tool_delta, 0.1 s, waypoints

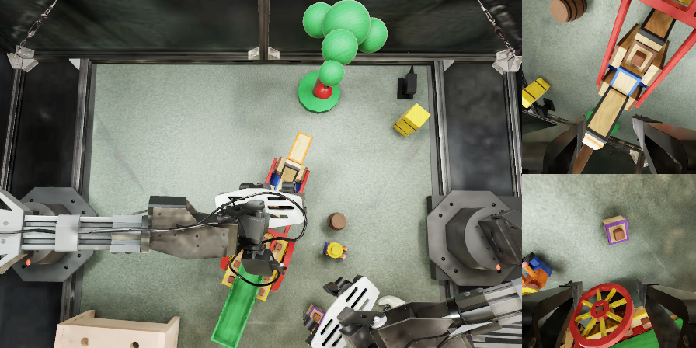R 108 755 -145, -28 96 1, -67 -19 -72, 57. L 33 678 75, 37 86 34, -92 39 3, 41. Camera 861, 0 99 15, 100 0 0

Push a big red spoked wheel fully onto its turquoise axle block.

R537488507495528535501 L507502482522505467482
